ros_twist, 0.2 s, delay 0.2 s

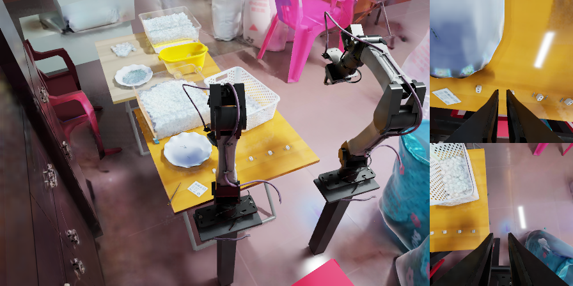R 274 -268 259, 48 2 -87, 3 -100 -1, 23. L 247 157 55, -4 0 -100, 25 -97 -1, 12. Camera -559 448 991, 66 -21 -72, -31 -95 -1

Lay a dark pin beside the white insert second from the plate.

right_twist: {linear: {x: 0.000, y: 0.000, z: 0.000}, angular: {x: 0.00, y: 0.00, z: 0.00}}
right_gripper: {position: 0.023}
left_twist: {linear: {x: 0.033, y: 0.076, z: -0.008}, angular: {x: 0.00, y: -0.02, z: 0.10}}
left_gripper: {position: 0.012}
